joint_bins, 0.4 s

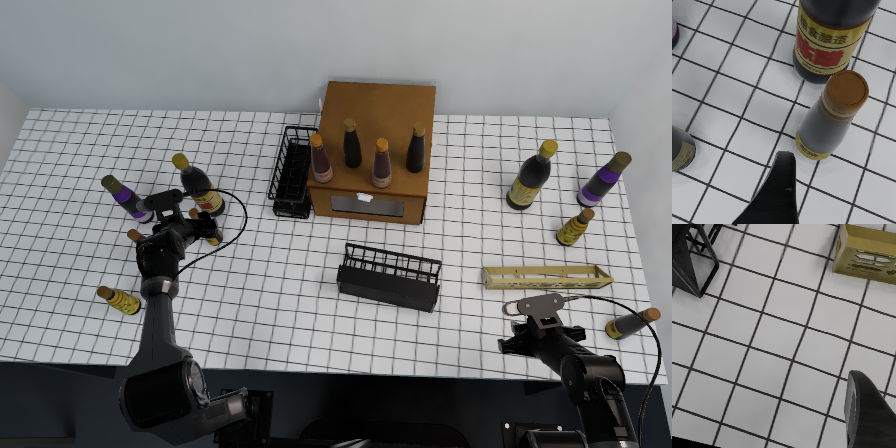R joints 6 48 -36 10 51 -13, 205 -252 178, 49 14 -86, 26 -97 -1, 24. L joints 20 85 -61 -4 33 4, 365 451 195, 58 24 -78, 37 -93 -1, 69. Camera -6 2 1029, 42 13 -90, 11 -99 -10

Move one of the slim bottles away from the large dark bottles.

128 128 128 128 128 128 61 127 154 125 125 106 131 179
